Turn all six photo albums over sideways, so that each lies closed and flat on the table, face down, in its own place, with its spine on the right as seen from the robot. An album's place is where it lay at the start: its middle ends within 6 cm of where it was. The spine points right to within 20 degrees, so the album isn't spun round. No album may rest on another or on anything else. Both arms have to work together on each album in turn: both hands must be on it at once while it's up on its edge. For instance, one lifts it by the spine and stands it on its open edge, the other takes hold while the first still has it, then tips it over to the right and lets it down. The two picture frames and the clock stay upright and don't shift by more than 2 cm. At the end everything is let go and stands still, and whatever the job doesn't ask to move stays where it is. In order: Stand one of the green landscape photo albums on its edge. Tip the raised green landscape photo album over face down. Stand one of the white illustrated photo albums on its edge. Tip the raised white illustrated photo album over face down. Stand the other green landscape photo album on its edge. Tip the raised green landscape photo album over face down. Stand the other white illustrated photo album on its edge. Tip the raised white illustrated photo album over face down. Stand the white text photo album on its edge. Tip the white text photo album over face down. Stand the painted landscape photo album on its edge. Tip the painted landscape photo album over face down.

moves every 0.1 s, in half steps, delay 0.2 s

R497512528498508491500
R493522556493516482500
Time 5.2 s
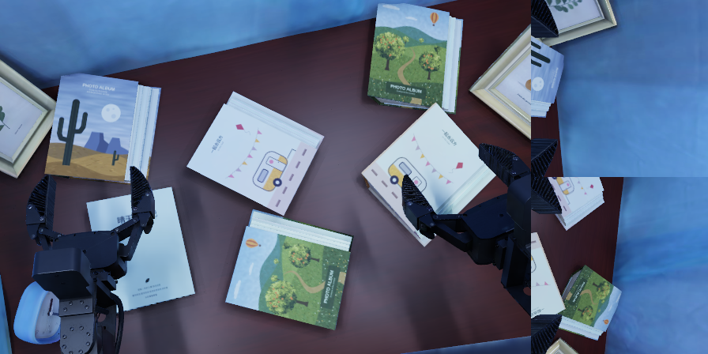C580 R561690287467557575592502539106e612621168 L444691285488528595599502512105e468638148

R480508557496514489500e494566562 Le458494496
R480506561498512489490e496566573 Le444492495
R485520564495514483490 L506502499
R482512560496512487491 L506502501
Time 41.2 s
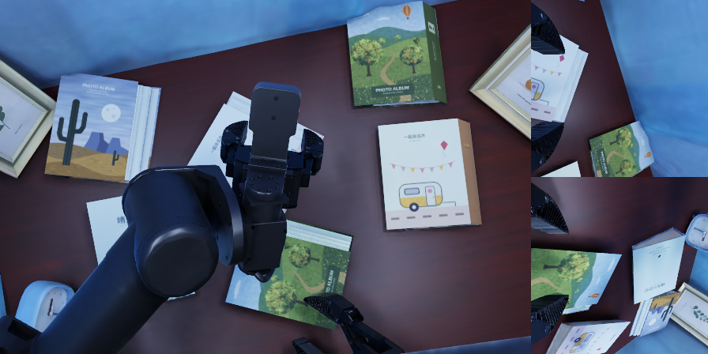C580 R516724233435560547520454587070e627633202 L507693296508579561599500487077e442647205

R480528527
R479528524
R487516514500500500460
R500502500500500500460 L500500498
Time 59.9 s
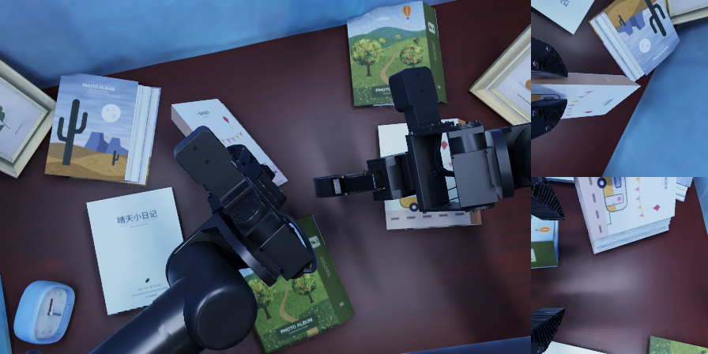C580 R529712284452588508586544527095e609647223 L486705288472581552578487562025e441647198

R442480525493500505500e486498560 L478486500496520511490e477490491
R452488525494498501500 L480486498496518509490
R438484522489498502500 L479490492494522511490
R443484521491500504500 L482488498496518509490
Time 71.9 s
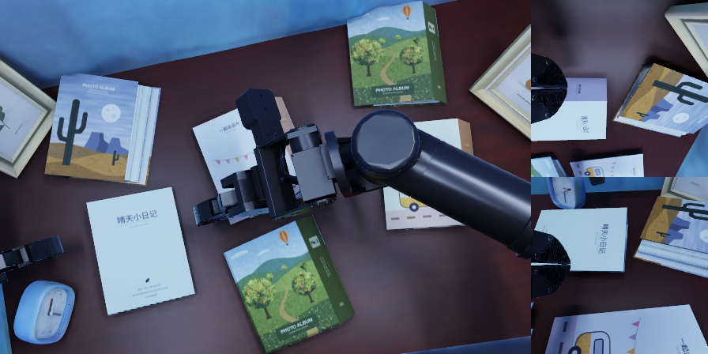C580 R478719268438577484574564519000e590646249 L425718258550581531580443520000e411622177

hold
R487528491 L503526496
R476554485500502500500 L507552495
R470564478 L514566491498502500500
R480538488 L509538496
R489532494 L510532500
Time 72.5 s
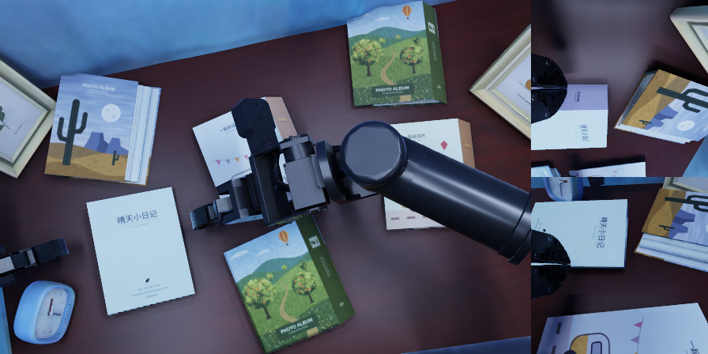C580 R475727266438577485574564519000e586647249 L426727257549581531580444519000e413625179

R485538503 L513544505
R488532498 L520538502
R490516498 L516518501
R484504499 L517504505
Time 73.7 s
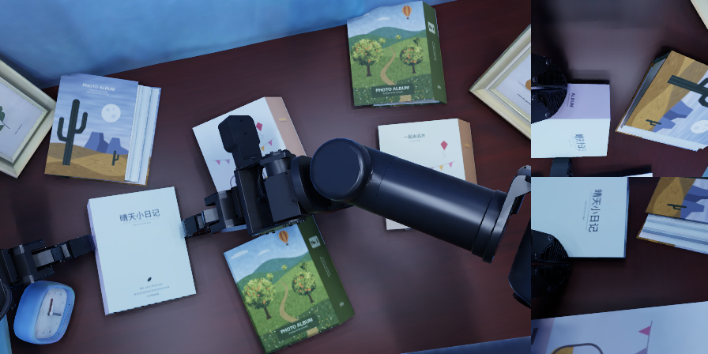C580 R471736265439578485576563519000e579646251 L434728260543585530584450520000e418630178

R486490497e501494515 L538452505499502506500
R486488497 L546458505499502504500
R487488495 L556452507496502509500
R487488495 L551460508
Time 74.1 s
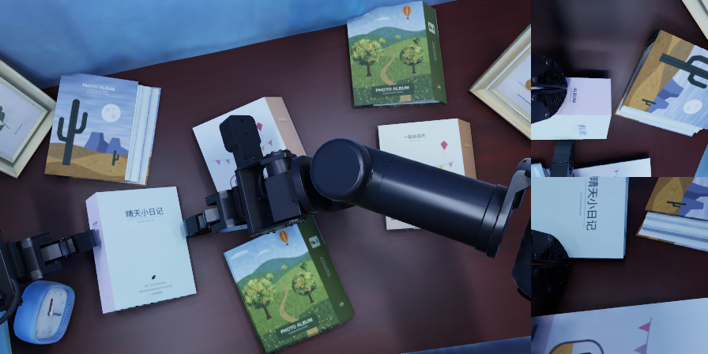C580 R472737265439578485576562519000e579645252 L438719260534590527589460522000e421632175

R485488495 L559464510500502502500e500500502
R485488495 L571460510496500507500e497500504
R485488495 L563472502
R485488495e500494512 L561478502497504504500
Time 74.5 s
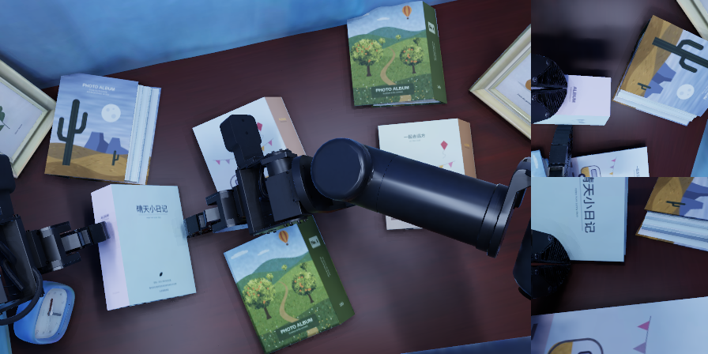C580 R472737265439578485576563519000e580645253 L446711263525593526592468524000e424634176

R485488495e499494514 L567474503496504509500
R487490495 L560478504e504506513
R508476500 L560484506497504504500e507508518
R528462503 L568486507494502511500
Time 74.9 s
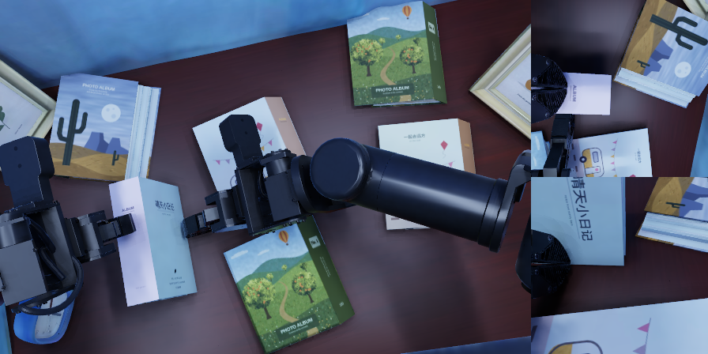C580 R471736265439578485576563519000e581644254 L456705265521595525594473523000e426637178

R527472507 L562490506497502505500
R531470500505504497516 L531498500
R538454485512506492516 L507504493
R547446479514506491513 L505504493e486490499
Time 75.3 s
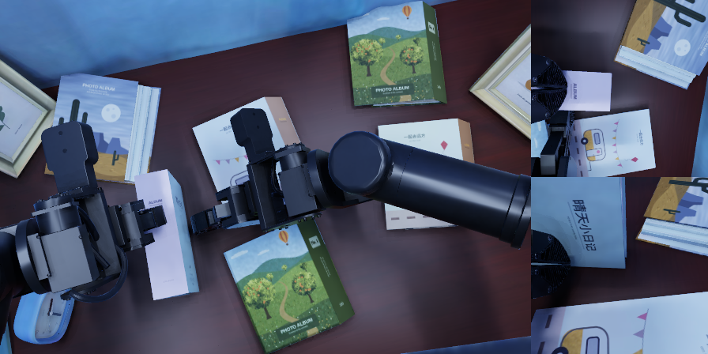C580 R477730266439578486576562519002e589644253 L465703267516596523595479524000e427639182

R528464483509504496505 L504504493e484488499
R513456484509504496535 L504506493
R516442483514506489534 L505504493
R511426476516506489525 L504504493
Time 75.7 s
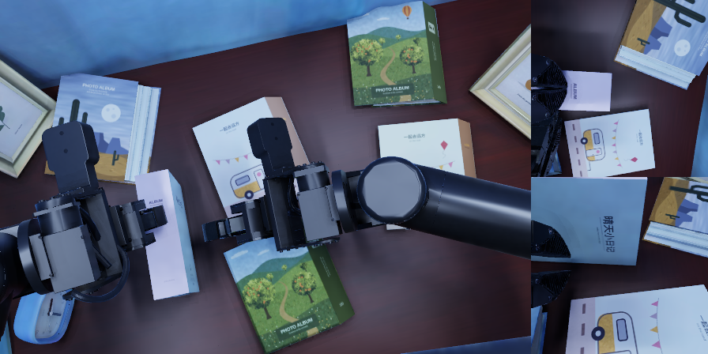C580 R484722263445583496581555521023e599644249 L464703267516596523595479524000e426638182

R504452482507504495509 L504504493
R487456481507504495536 L504504493
R483448482514506489534 L504504493
R464432466514504493525 L504504493e488490500
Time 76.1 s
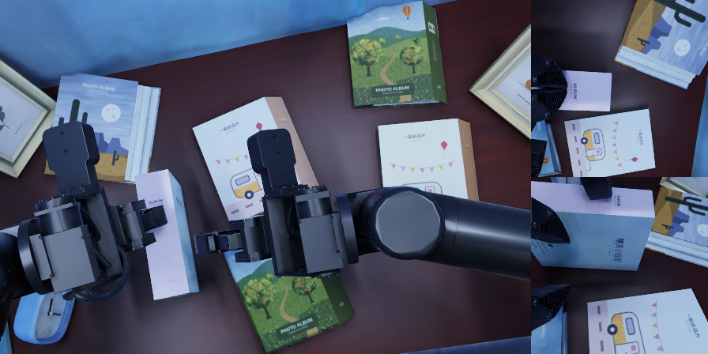C580 R487712261452588506586545522056e600645245 L465703267516596523595479524000e426637182

R473454474509502498509 L505504495e485490501
R475466481507502497509 L503504495
R480472486507504493507 L505504495
R471466480507502497506 L505504495
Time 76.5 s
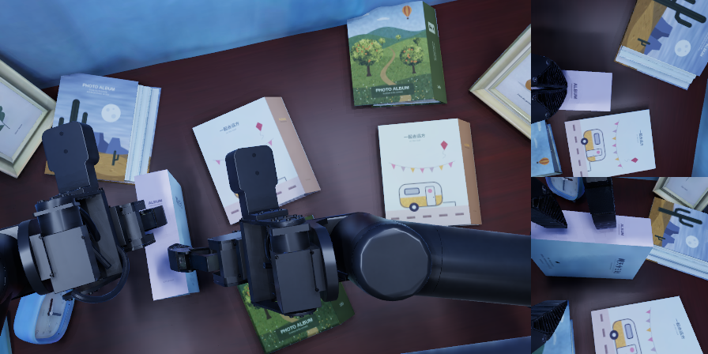C580 R482703257456589514589540523082e596648242 L464703267516596523595479524000e424636182

R478476486505502497500 L503504495
R482480488503500496500 L503504495
R485484491502500498500 L503504495
R487486495504502499500 L503504495
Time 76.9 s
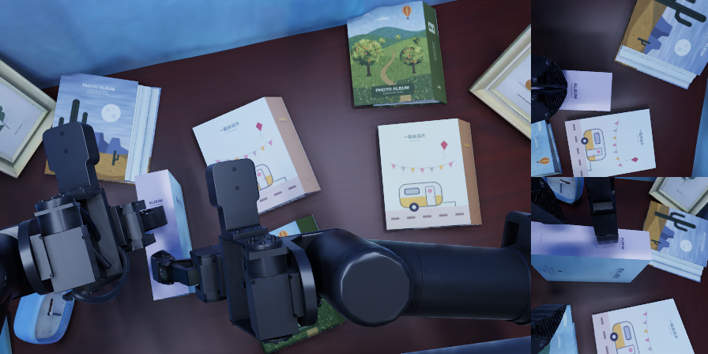C580 R479697254461590519591535523089e589649240 L465703267516596523595479524000e424636182

R489486496 L503504495
R487486491502500498500 L503504495
R489488494505500497500 L503504495e490492500
R491490494 L503504495e489492502
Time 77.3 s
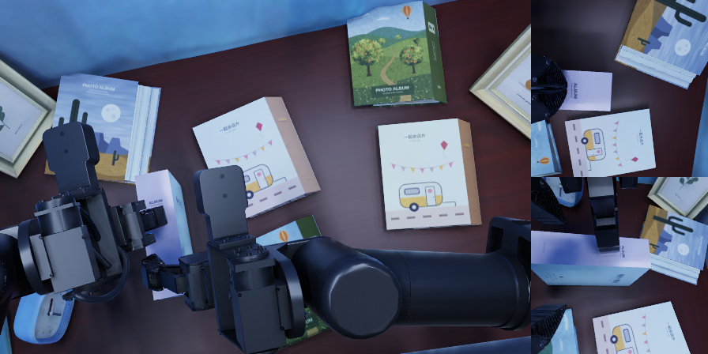C580 R477695253463590522592533523089e586650240 L465703267516596523595479524000e424636182

R494496499e497496514 L503504495
Re501496516 L505504495
L505504495
L503504495
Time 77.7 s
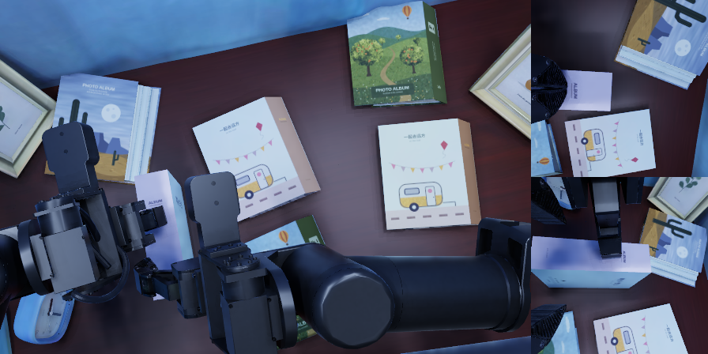C580 R476694252463590523592532523089e584650240 L465703267516596523595479524000e423635182

L503504495
L503504495
L503504495
L503504495
L503504495
L503504495
L503504495
L503504495
L503504495
R489526506 L503504495
R479554514 L503504495
R474566517 L503504495
R474564517 L503504496
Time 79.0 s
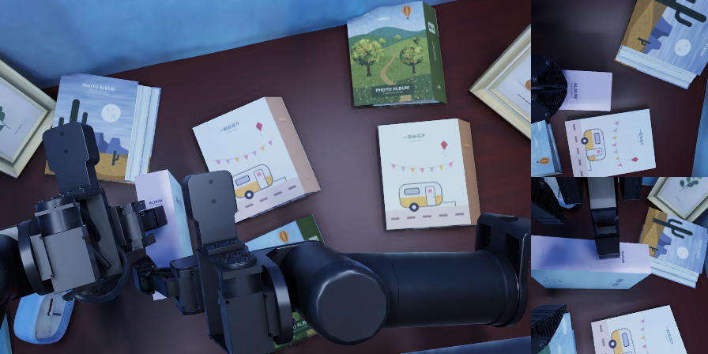C580 R474698253463590523592532523089e583650241 L465703267516596523595479524000e423635182

R472564517 L503504495
R472564517 L503504495
R484538511500502500465 L503504495
R495510503500500500465 L503504495
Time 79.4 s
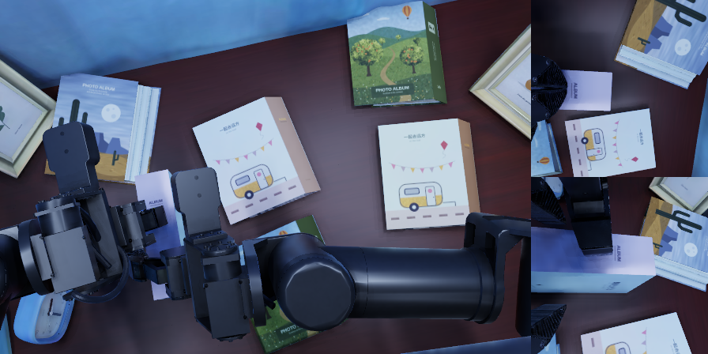C580 R468713257463590523592532523089e579650241 L465703267516596523595479524000e423635182

R496498499500500500472 L503504495
R502502500500500498489 L501504496
R506504501500500498494 L501504496
R506504501500500498494 L501504494
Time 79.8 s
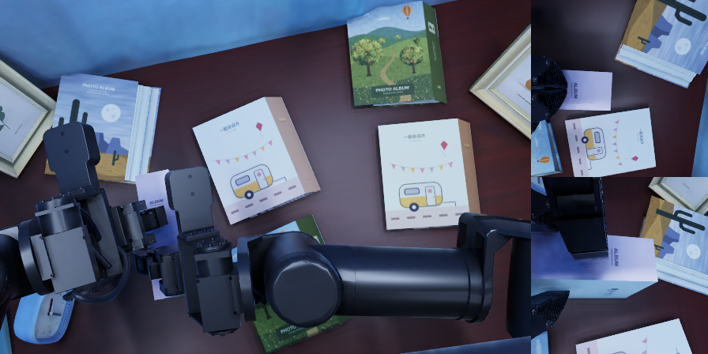C580 R467713257462590523592533523061e577650241 L465703267516596523595478524000e422635182

R505504503500500498494 L501504494
R505504503500500498504 L501504496
R506504501 L501504496
R506504501 L501504494
R505504503 L501504496
R505504503 L500492492
R506504501 L498482489
R506504501 L490456488
R505504503 L484434491e456460493
R533498509499500504490e541494518 L483432493e450450494
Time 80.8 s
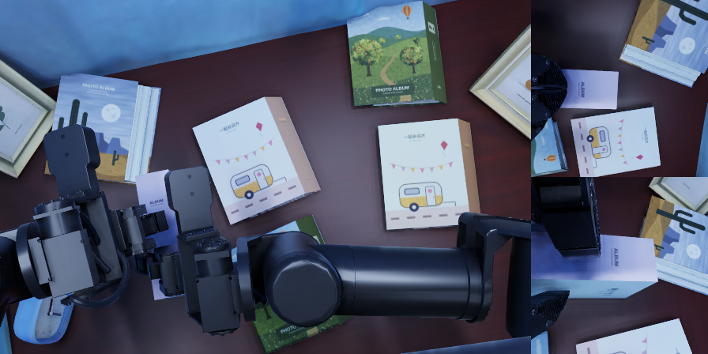C580 R467713257462590523592533523061e579649242 L465699264517596521595478523000e420633181

R560492514498500512490e582492520 L484436491
R556494515498500508477 L489454494
R524492503495502517475 L475488511511502498500
R493482495492500531482 L463514523515502497500e486476479
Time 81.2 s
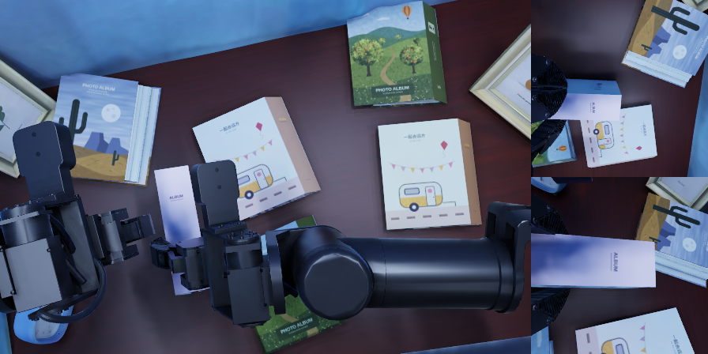C580 R476713260459588522590537522049e587648243 L462687262516596522595479523000e413625180

R470494486493500527484 L455520524515500499514e487478481
R442502482495500524484 L461516521513500498507
R437502477496500520484 L468514516511500498505
R440506476495500517490 L467514520511500498507
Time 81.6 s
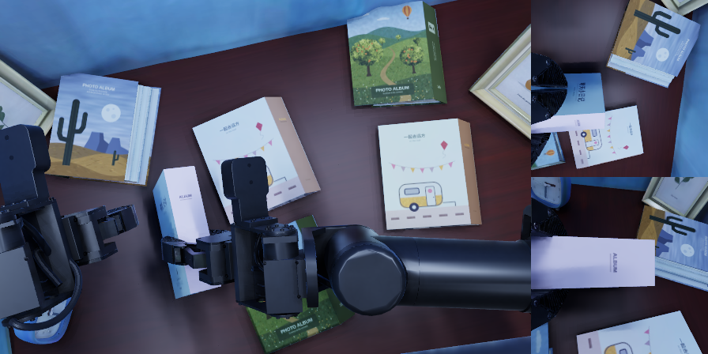C580 R469712258441579518581555521048e592648242 L456690267520593532595473519006e411622176

R431506476494500521490 L467514520511500496508
R437504477494498519490 L470512518511500498507
R449520480493498525490 L465516522513500498512
R450530484491500533490 L460520527515502495510
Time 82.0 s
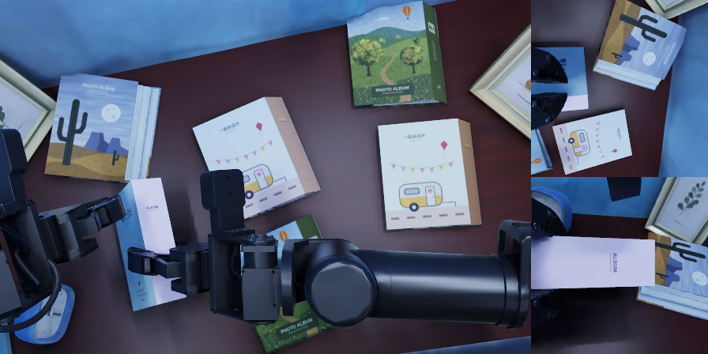C580 R457714253431571514573566519048e586650238 L450693270522589539594470516012e412622173

R476530489495502517516 L454522528515500495516
R493514495497500504516 L455520530517500497512
R496508499500500502527 L457520530517500497517
R500516502500500502519 L458522528517500495512
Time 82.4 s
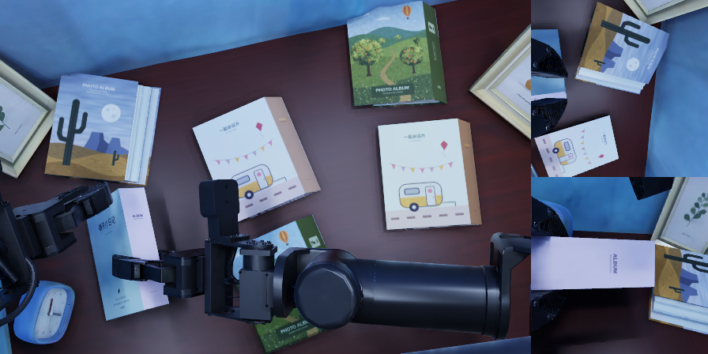C580 R452718252422561512563576516053e583651236 L444697275526584547593466511026e413622171

R499520504500500500525 L455524530517500495517
R498522502500500500518 L458526526515500495512
R498526502500500500516 L460524529515502495517
R504534503500500500509 L457522532517502497512
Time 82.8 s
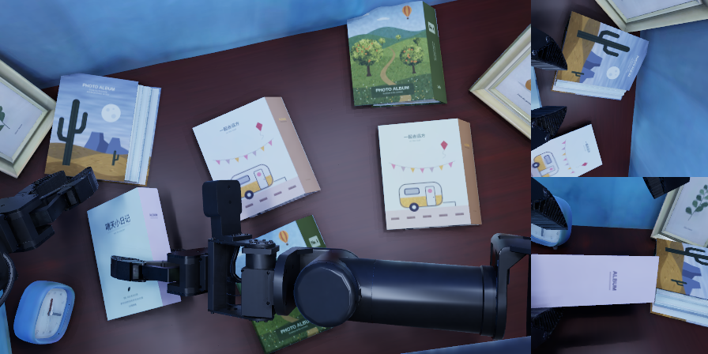C580 R452723252422561512562577516082e582651236 L436702281529577557592461505044e413622170

R515520507502500498505 L457522532517500497515
R527506509 L459524531517500495510
R531498508504500493500 L457524532517500495506
R533502507502500488500 L455524532517500495500
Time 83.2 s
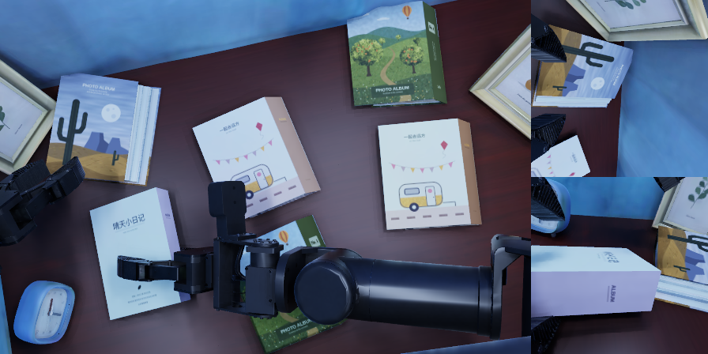C580 R455728254422562512563576516095e582651236 L427707288533567567591458497064e415625173

R522502504503498486500e511496516 L457522532517500495500
R520508504505498485500e503496517 L457522532515500497500
R509474504504498491500 L471512521509500498500
R506450501 L487500512
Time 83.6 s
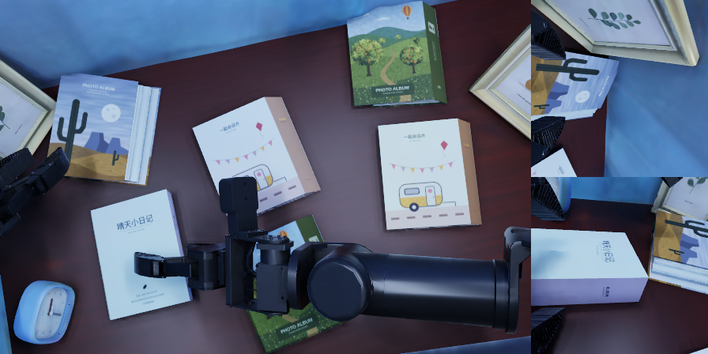C580 R462730255430570514571568518095e586650238 L419713293537557573589455491065e417629177

R498448502 L495496505
R500458502 L497496505
R500464500 L497496504
R498466502 L499496504
